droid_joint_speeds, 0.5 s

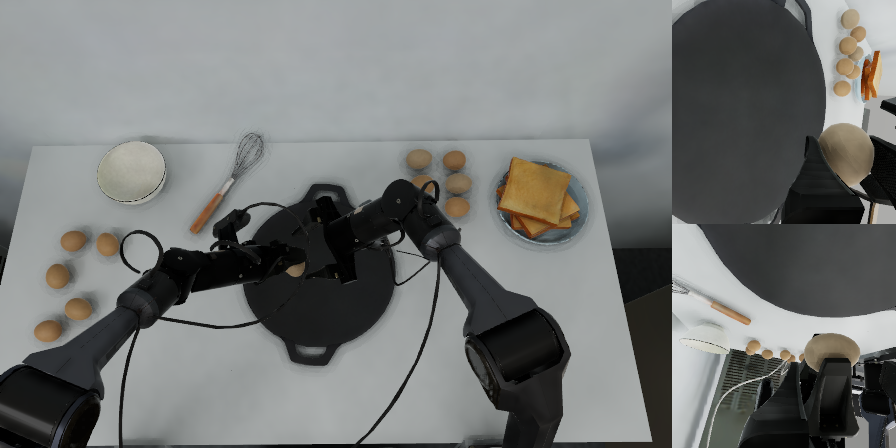R joints 22 115 -85 51 61 68, 344 7 141, -10 72 -68, -95 -28 -15, 69. L joints -20 101 -54 -80 34 32, 342 38 117, 29 -70 -65, 7 -66 75, 41. Camera 67 -48 985, 36 1 -93, -2 -100 -1

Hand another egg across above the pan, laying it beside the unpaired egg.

[0.10, 0.10, 0.03, 0.09, -0.15, -0.05, 0.36, 0.00, 0.01, 0.00, 0.00, -0.01, 0.00, 0.64]
